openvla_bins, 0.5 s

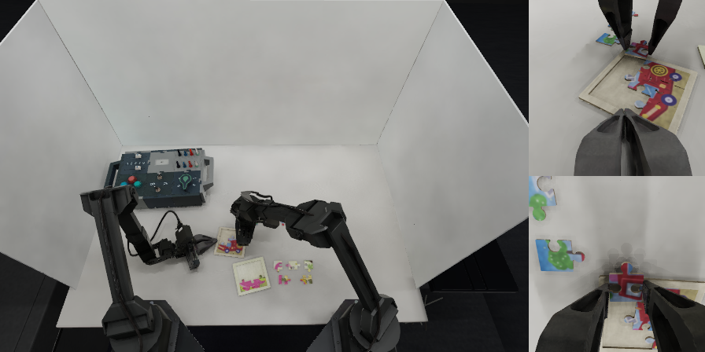R -68 205 1061, -1 58 81, -2 81 -58, 27. L -178 229 1056, 84 -10 53, 41 76 -51, 0. Camera 1018, 2 -56 -83

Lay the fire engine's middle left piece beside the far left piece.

150 131 136 129 127 124 77 128 128 128 128 128 128 0
